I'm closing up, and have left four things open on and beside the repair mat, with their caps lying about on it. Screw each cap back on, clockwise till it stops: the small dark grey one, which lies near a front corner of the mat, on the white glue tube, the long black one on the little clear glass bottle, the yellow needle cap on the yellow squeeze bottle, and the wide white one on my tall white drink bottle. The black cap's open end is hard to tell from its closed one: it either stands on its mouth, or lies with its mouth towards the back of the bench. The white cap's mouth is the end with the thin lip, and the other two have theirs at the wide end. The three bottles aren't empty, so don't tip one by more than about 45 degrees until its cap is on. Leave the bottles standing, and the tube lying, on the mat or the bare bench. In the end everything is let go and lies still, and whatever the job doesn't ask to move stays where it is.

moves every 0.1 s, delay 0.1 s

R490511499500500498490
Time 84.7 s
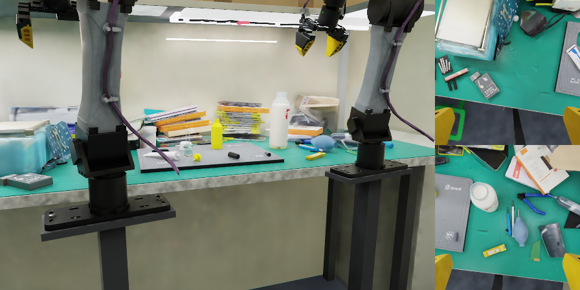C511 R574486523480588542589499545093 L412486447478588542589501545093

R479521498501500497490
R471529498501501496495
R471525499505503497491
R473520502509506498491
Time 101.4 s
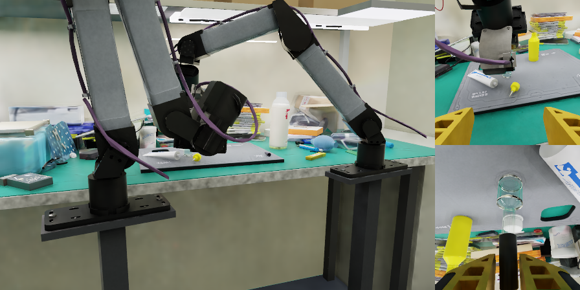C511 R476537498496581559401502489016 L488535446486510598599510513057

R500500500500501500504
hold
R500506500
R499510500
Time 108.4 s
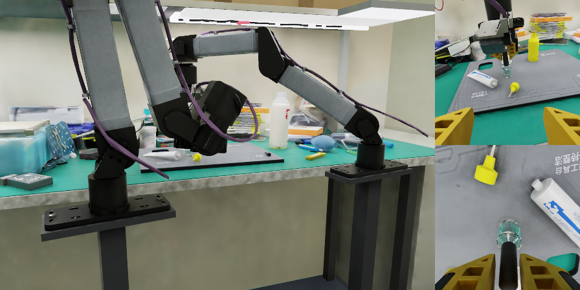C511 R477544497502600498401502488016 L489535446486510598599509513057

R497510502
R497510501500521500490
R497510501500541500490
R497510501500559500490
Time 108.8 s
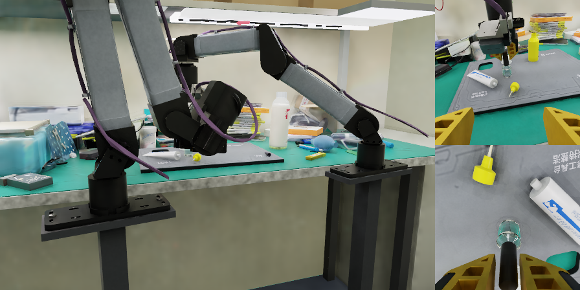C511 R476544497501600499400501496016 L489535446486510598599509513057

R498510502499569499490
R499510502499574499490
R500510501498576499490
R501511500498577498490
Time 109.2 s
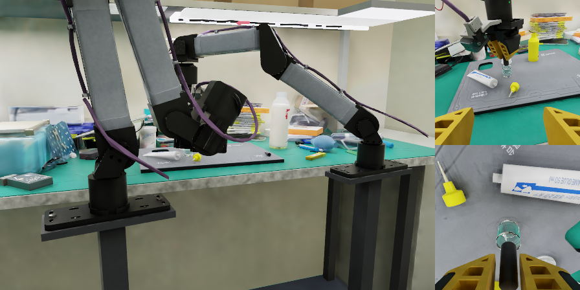C511 R476544498498600499415499553016 L489535446486510598599509513057

R502511500498577498490
R502511499497578498490
R502511498497578498490
R501511498496578499490
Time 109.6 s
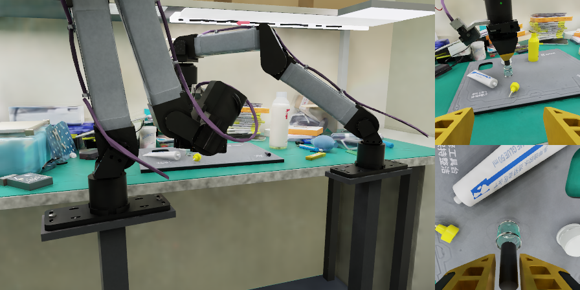C511 R476544499497600501470499596016 L489535446486510598599509513057

R501511498496578499490
R500511498496578499490
R499511497496579500490
R498512497497579500490
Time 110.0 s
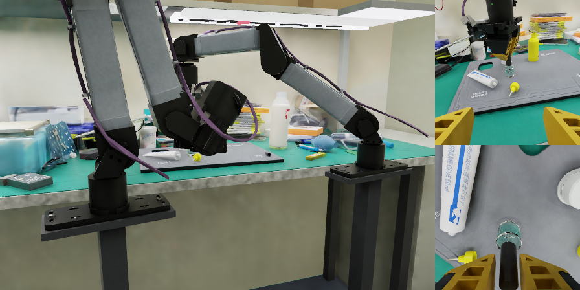C511 R478544499497600501541500591016 L489535446486510598599509513057

R498512498497579500490
R497512498497558500490
R496512498498537500490
R495508499499520502490
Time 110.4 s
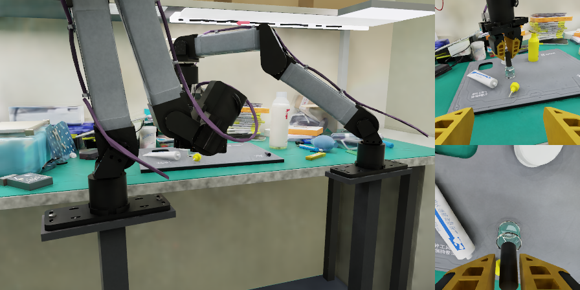C511 R479544498498600502587501549016 L489535446486510598599509513057

R495505499499512503490
R495501500500507504490
R494497500500505505490
R494494500501504506490
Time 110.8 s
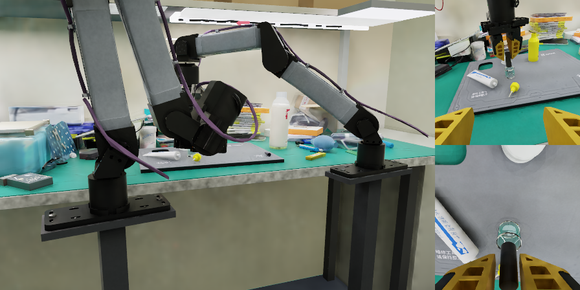C511 R479544498497600502592502540016 L489535446486510598599509513057

R494491500501504506490
R493491500501504506490
R493491500501503505490
R493491500500503505490
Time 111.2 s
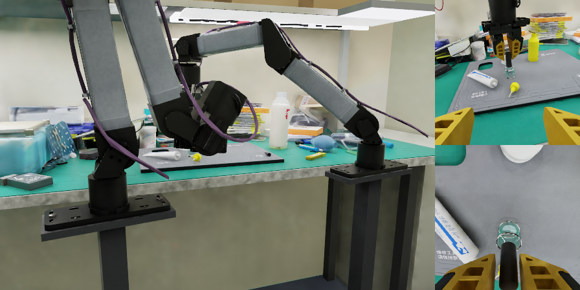C511 R479544497496600502592503539016 L489535446486510598599509513057

R493491501500503505490
R493491500500503505490
R493491500500503505490
R493491500500502505504
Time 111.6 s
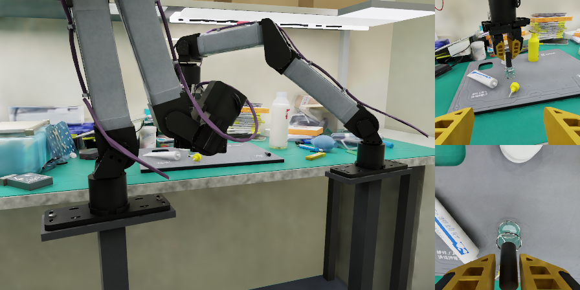C511 R479544497496600502592503538016 L489535446486510598599509513057

R493491500501502505500
R493491500501501504490
R496492501501500503490
R500492500
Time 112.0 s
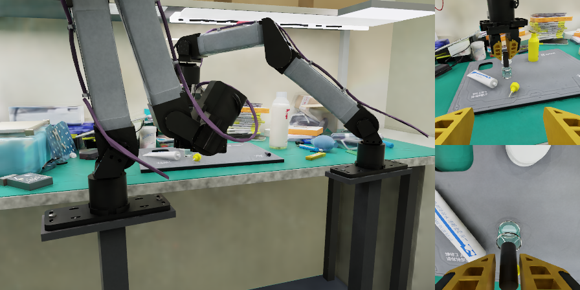C511 R477544498491600503593507536016 L489535446486510598599509513057

R505493499
R507493499
R506493499
R506494499
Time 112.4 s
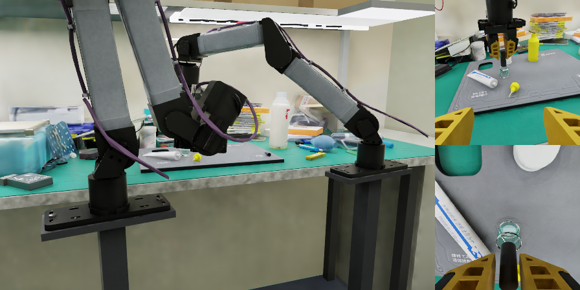C511 R476544498490599503593509536016 L489535446486510598599509513057

R506494498500499498504
R505496499
R503497499500499499490
hold
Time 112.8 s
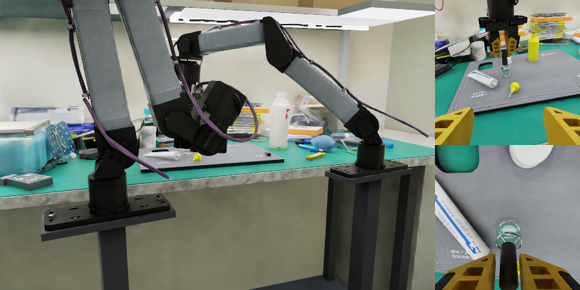C511 R477542498491600503593508536016 L489535446486510598599509513057

R501500500500500500504
hold
R500501500500500500490
hold
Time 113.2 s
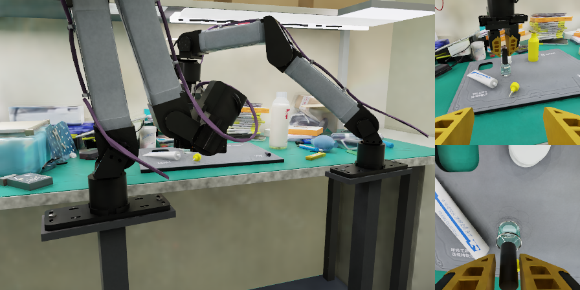C511 R477542497491600503593508536016 L489535446486510598599509513057

R500503500500500499504
R500503500
R500497500500500499490
R500491500
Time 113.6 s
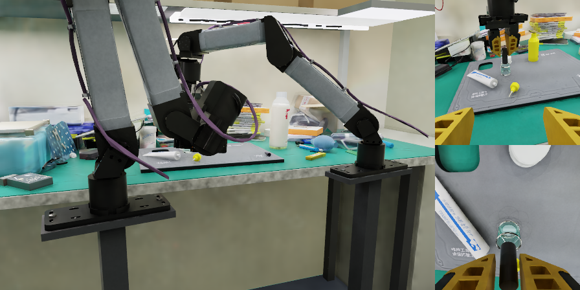C511 R477541497491600503593508536016 L489535446486510598599509513057

R503482500501495500490 L509498512501497499500
R508480498501491500490 L517496524501495498500
R512481497502488499490 L525495532502493498500
R515474497503485501490 L526495536502494496500
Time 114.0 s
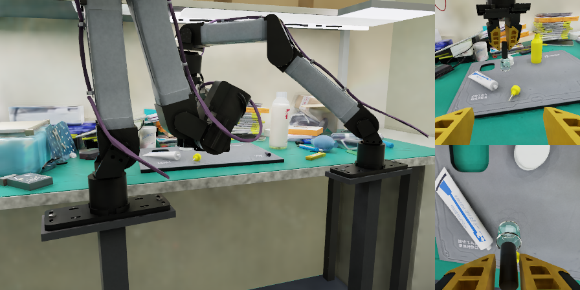C511 R477535497488599503591509541016 L490535451480509598598510519057

R517470496503483502490 L524498538503495496500
R518472496503483501490 L521501538502496496500
R517478497504482501490 L518505540502496497500
R518485497503482499490 L515506541503496497500
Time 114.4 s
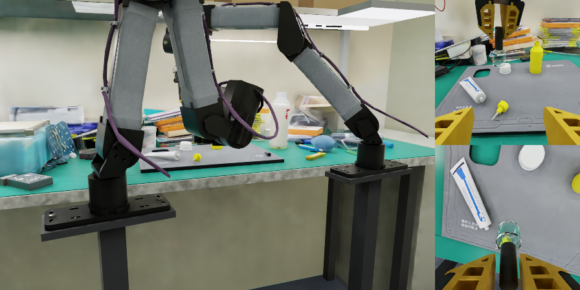C511 R481524496483598505583512555016 L497534463471508595596506528057

R518489497503482499490 L512508541503497498500
R516492498504482499490 L508511541503497498500
R518496498503481498490 L505511542504498498500
R515498499503482498490 L504511541504498498500
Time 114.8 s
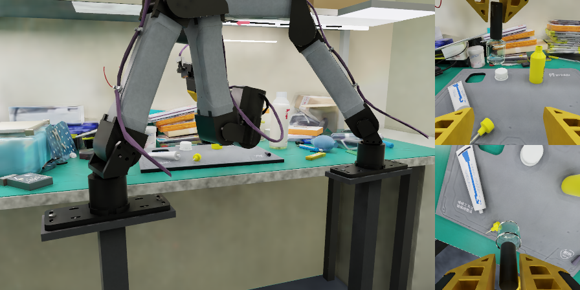C511 R487518494482598505572510569016 L498537477463506593593503536057

R514509500502481496490 L500511538503499499500
R513518499501482494490 L499509534503500499500
R512524500500483493490 L498508529503501500500
R507525501499488493490 L501508519
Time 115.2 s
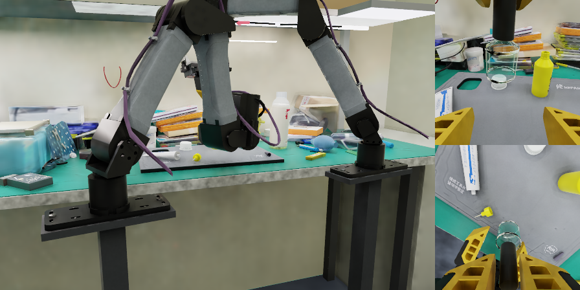C511 R493519492487599503558505581016 L496539489457503590590500543057

R502522503499492495490 L505507509500504501500
R499521504499495496490 L507505503500504500500
R500524504499496495490 L507504502500504500500
R500526504498497494490 L507504502500504500500
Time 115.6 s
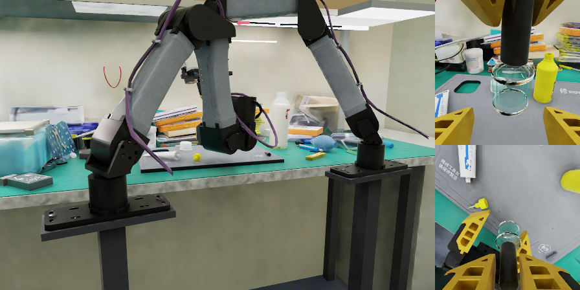C511 R495521492490600502550504586016 L495540492457503590590500543057

R500527504498498494490 L507504502500504500500
R499529504498499494490 L506504502
R499532504498499493490 L504504501
R499532504498499493490 L503503500
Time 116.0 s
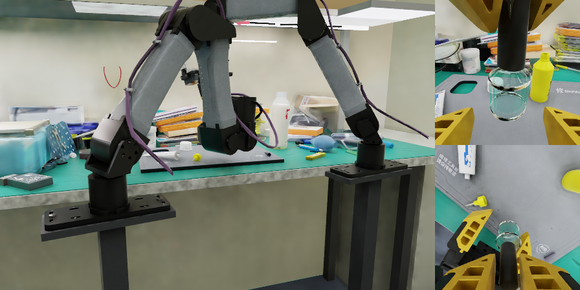C511 R495522491491600501548503588016 L496540492459502591591500541057

R498531504498500493490 L501502500
R498530505498500494490
R498529505498501494490
R498528504498501494490
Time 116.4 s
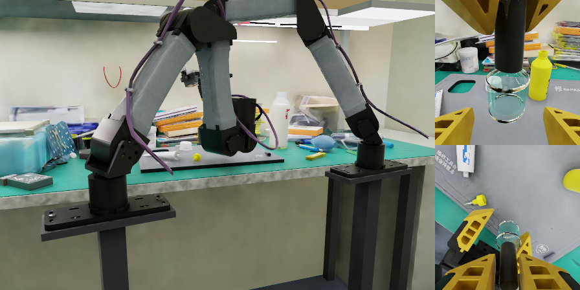C511 R495523491492600501547503588016 L497541492460503592592500540057

R498528504498501494490
R498525504498501495490
R499517504499501497490
R498505504
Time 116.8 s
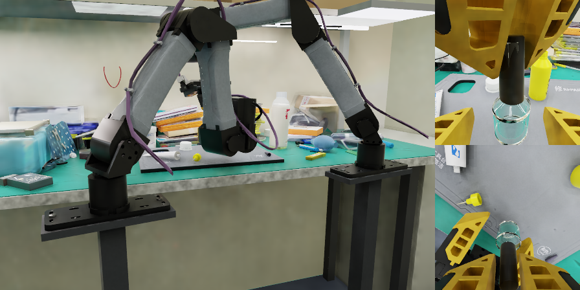C511 R495529492498600499547502588016 L497541493460503592592500540057

R498498503
R499497501
R499497500
R499497500
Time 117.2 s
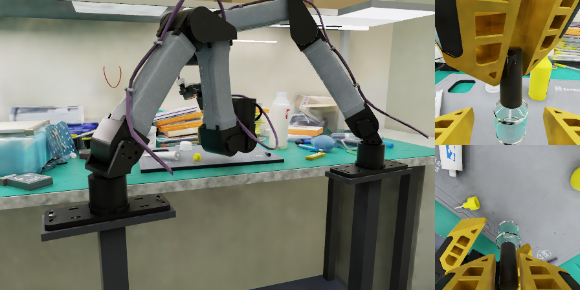C511 R495530492498600499548502588016 L497541493460503592592500540057

R499498500
R499498500
R499498500
R499498500
R499498500
R499498500
R499498500
R499498500 L501500500500500500462
R499498500 L502500501500500500462
R499498500 L501500501500500500480
R500498500 L500500500500499500492
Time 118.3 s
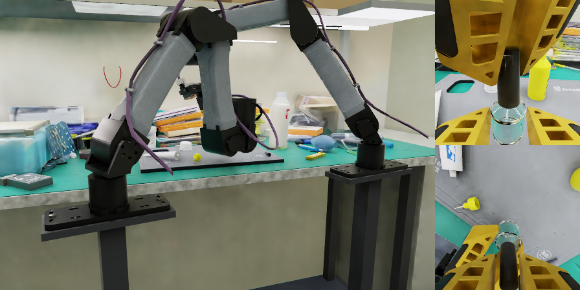C511 R495530493498600499548502588016 L497541493460503592592500540027

R499498499 L500500500500499500492
R499498500 L500500500500499500492
R500498500500507501490
R500498500500515501490
R500499500500522501490
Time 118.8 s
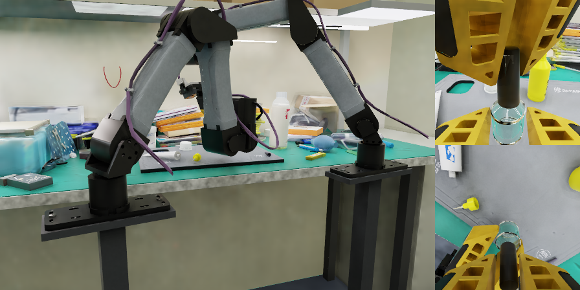C511 R495530493498600499550501587016 L497541493460502592592499540027

R500499500499527501490
R500499500499529501490
R500499500499530501490
R500499500499531501490
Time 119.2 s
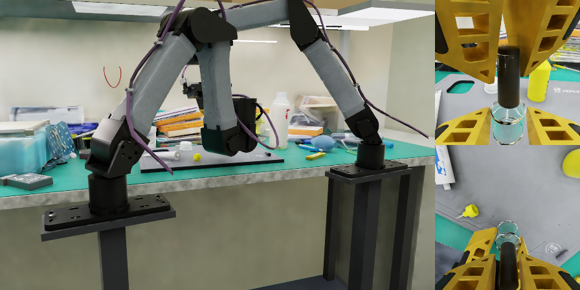C511 R495530493498600500566501575016 L497541493460502592592499540027

R500499500499534501490
R501499499499535501490
R501499499498537502490
R501499498498539502490 L498501499
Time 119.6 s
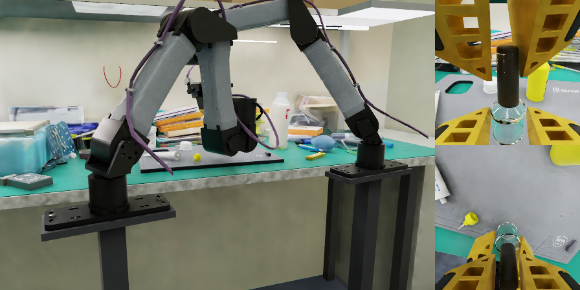C511 R496530493499600502580499560016 L497541493461502592592499539027

R501499498497540502490 L498501499
R501499497497541502490 L498501499
R501499496497541503490 L498501499
R501499496497540503490 L498501499
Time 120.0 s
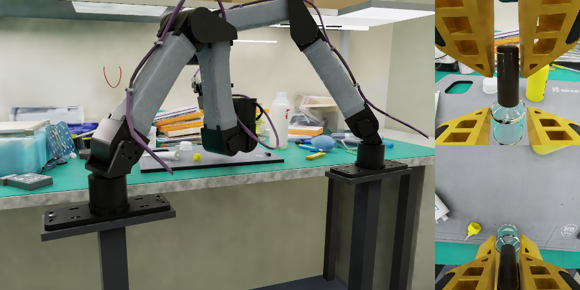C511 R496530494500600504593499537016 L497541493461502592592499539027

R501499496496539503490 L498501499
R501499495496539503490
R502499495496538503490
R501499495496531503490
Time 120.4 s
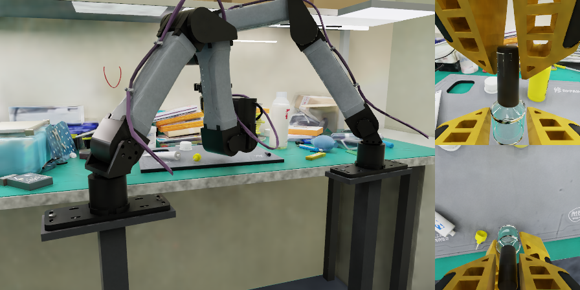C511 R496530494500600505600499510016 L497541493460502591592500540027

R501499495496524503490
R501499494496519503490
R501499494496516503490
R501499494496514503490
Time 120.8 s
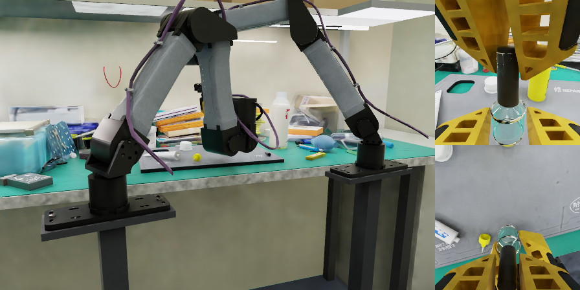C511 R496530494501600505600499498016 L497541493460502591591500540027

R501499494496513503490
R500498494496512503490
R499496494497511503490 L500498500
R499496495497509502490 L499497500
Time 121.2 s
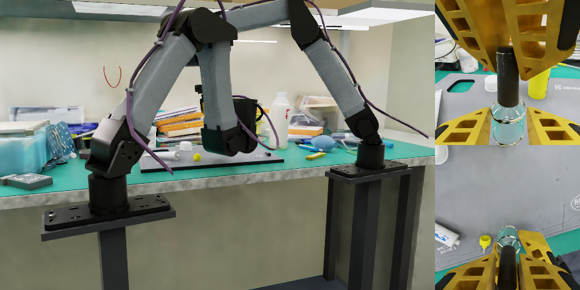C511 R497531494500600504600500493016 L497541493460503592592501540027

R498496495498507502490 L500498500
R498496495498504502490 L500498500
R498496495498502502490 L500498500
R498496497 L500498500
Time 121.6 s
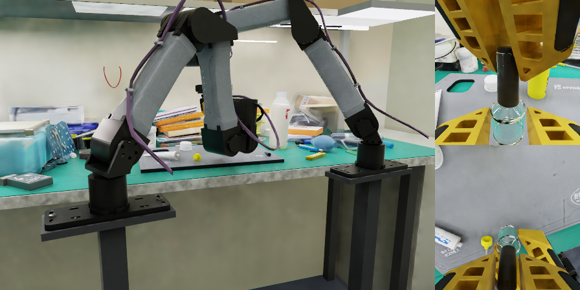C511 R497531494500600503599500485016 L497541493460503592592501540027

R498496497 L500498500
R498497497
R498497497
R498497498
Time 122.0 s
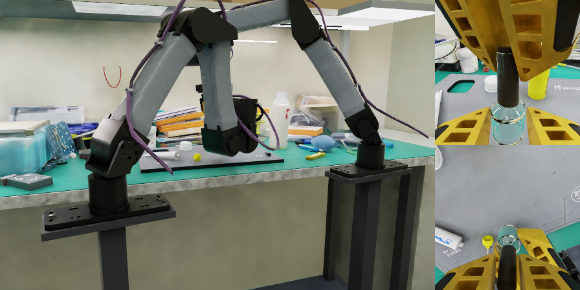C511 R497531494500600502599500483016 L497541493460503592592501540027

R498497498
R498498498
R498498498 L500499500500501499530
R498498498 L500499500500501499529
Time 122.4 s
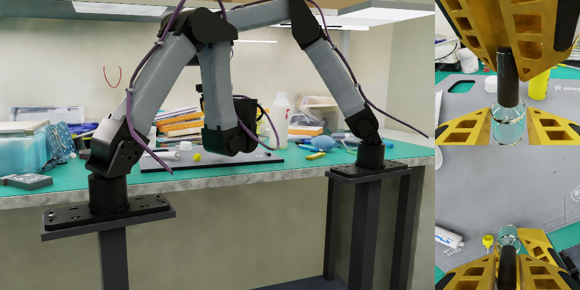C511 R497530493499600501598501483016 L497541493459502591591501541032

R500499502502496499490 L502499501500502499519
R505504509506495496490 L503499501
R505506510506495495490 L503500501
R505506510506495495490 L503500501
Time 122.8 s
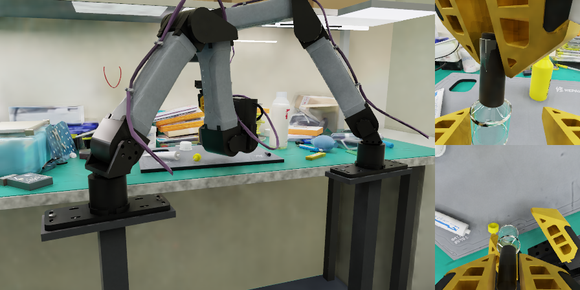C511 R495528490494600496598505481016 L497541492458502591591499542055

R505506509506496496490 L503500501
R505506509505498496490 L502500501
R505507507504499496490
R504507505502500496490
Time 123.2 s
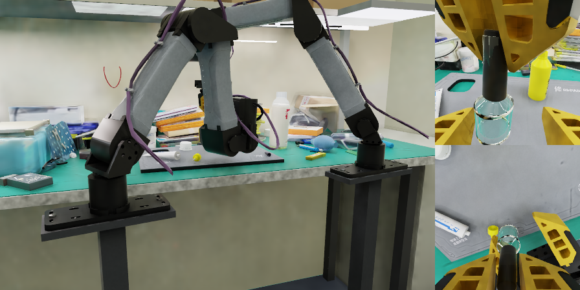C511 R496528492495600500599505485016 L497541493459502591591499541055

R503506503501500497490 L506499486
R502506501 L512499472
R502506500 L510498474
R493511502 L500490469
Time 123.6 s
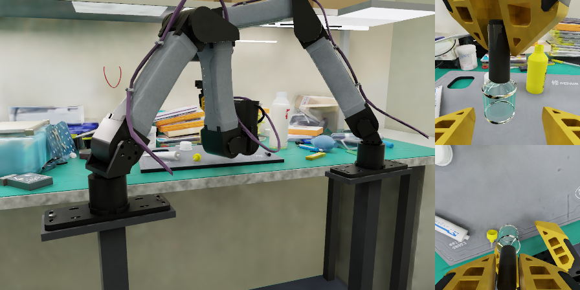C511 R496528493496600502599504485016 L500542489462504593593502537055

R485516505500501498490 L484484467502495499500
R477519507 L475481460502494499500
R483514505 L480482470503494497500
R481514504502500499490 L485484475504495496505
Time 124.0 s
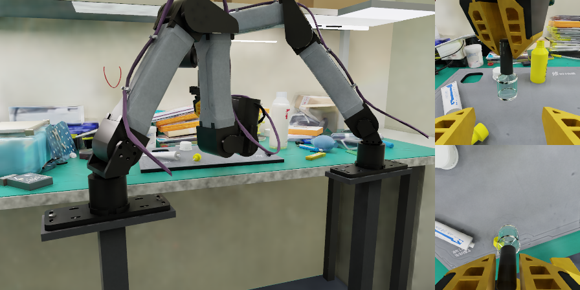C511 R491533495497600503599503485016 L497540479464504593593505536055

R480515504 L486487481504494495505
R477518505502501499490 L485490481503495496500
R482520504501502497490 L487489483503495496500
R489516502501502497490 L489490486503495497500
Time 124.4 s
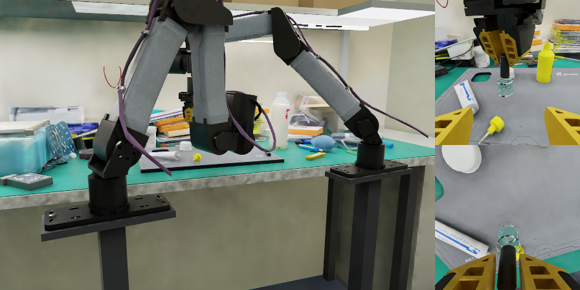C511 R483538497496600505599505487016 L494538473463504593593504537059

R493512501501502497490 L492493490503495498500
R496509500500502497490 L494496493502496499500
R496508500500502498490 L494496495502496498500
R498510499500503497490 L494496495502496498500
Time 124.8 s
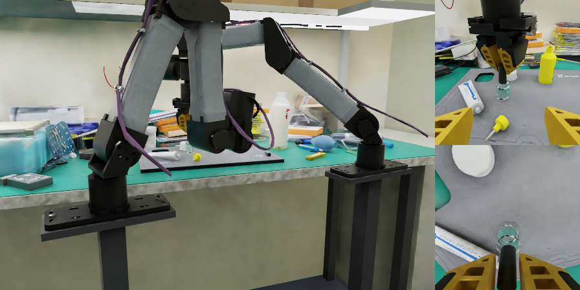C511 R479541499496600507599505487016 L493537472463504593593502537059

R500510498499503497490 L495496495502496498500
R498510498500502497490 L495496495502496499500
R498509498500502498490 L496495496502497498500
R499508498500502498490 L497496497502497498500
